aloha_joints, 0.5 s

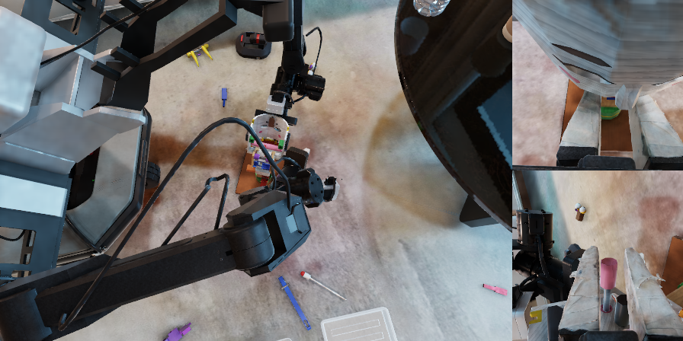R joints 29 126 -71 -57 17 35, 416 8 198, 44 72 -54, -10 -56 -82, 17. L joints -15 138 -108 17 -57 99, 331 61 147, -22 -90 -38, -97 24 1, 24. Camera 298 -308 987, 0 33 -94, 100 0 0
[-0.258, 2.401, -1.891, 0.294, -0.994, 1.720, 0.24, 0.513, 2.205, -1.237, -0.990, 0.292, 0.616, 0.17]

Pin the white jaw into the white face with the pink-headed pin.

[-0.261, 2.396, -1.872, 0.275, -0.995, 1.720, 0.00, 0.505, 2.146, -1.416, -0.590, 0.301, 0.382, 0.18]
